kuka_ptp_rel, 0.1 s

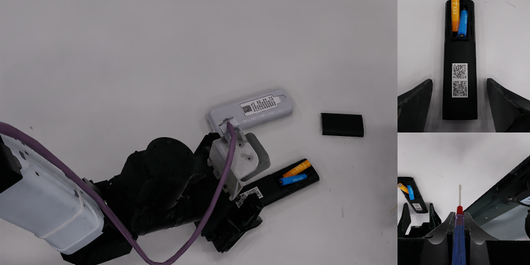R joints -5 74 58 -78 -6 58, 166 -272 125, -7 11 -99, -89 -45 1, 13. L joints -62 104 30 50 3 1, 193 -60 19, 39 -82 -42, -90 -43 0, 69. Camera -124 7 696, 53 -1 -85, -2 -100 0

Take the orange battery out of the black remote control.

R: GRIP(0.0)
L: PTP_REL {A1 0.14, A2 0.30, A3 3.59, A4 -4.61, A5 0.16, A6 0.11}
L: GRIP(55.6)
